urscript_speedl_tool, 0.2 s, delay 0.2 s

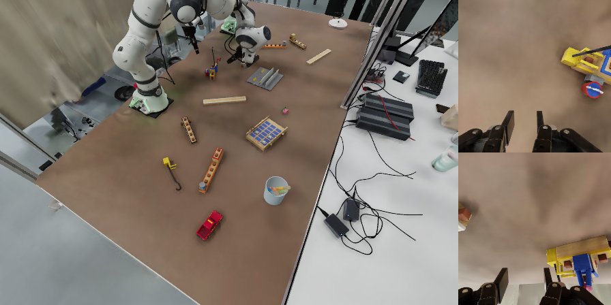R 1 758 1277, -53 70 47, -63 5 -78, 49. L -226 737 1361, 21 98 2, 28 -4 -96, 31. Camera 850, -1 82 58, 100 1 0

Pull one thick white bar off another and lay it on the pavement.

speedl(in_tool([-0.001, -0.054, 0.003, 0.27, 0.03, 0.29]), a=5) # right
rq_move(112) # right
speedl(in_tool([0.133, -0.012, 0.022, 0.07, -0.14, -0.33]), a=5) # left
rq_move(165) # left
